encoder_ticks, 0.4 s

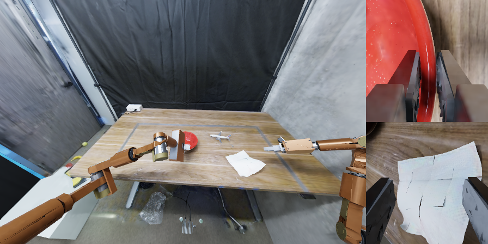R joints 135 -58 -45 -102 79 113 5, 627 -451 126, 36 71 -61, 33 -70 -63, 36. L joints 5 88 -35 -94 -30 90 17, 685 -13 51, 41 -37 -83, -88 7 -47, 7. Base. Camera 289 -1 579, 79 0 -62, 0 -100 0
3588,1385,1536,885,2950,3337,2107,36,2101,3050,1649,980,1711,3071,2242,7,0,0,2048

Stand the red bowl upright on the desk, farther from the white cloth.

3680,1404,1437,948,2929,3306,1942,40,2081,3017,1610,936,1667,3117,2254,0,0,0,2048
